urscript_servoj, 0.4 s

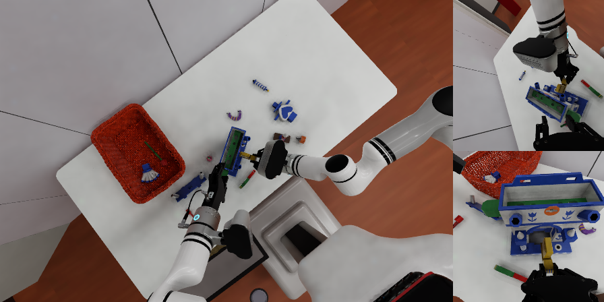R joints 61 95 22 98 33 -55 250, 358 -24 64, 40 28 -87, 56 -83 -1, 16. L joints -29 -100 -102 -110 -63 95 -94, 385 91 229, 37 -57 -73, -70 35 -62, 39. Camera 381 80 825, 8 -6 -100, -61 -79 0
servoj([1.0563, 1.6553, 0.3789, 1.7159, 0.5677, -0.9540, 4.3664]) # right
rq_move(191) # right
servoj([-0.5021, -1.7388, -1.7788, -1.9168, -1.1038, 1.6641, -1.6488]) # left
rq_move(95) # left

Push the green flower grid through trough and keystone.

servoj([1.1498, 1.7247, 0.4478, 1.5077, 0.7116, -0.8974, 4.2296]) # right
rq_move(255) # right
servoj([-0.3637, -1.8272, -1.8440, -1.9491, -1.1074, 1.6334, -1.7959]) # left
rq_move(98) # left
